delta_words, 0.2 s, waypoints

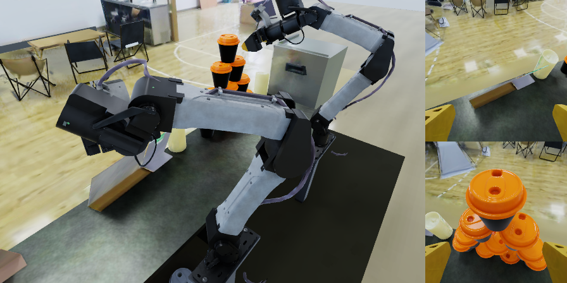R 139 288 988, -78 48 40, 46 0 89, 93. L -205 320 464, -42 45 79, 88 -1 48, 93. Camera 663, 0 61 79, 100 0 0

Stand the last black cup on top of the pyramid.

R right 20 up 28 near 9 tipaway 1 tipleft 2 open 1 L right 0 tipaway 0 open 1
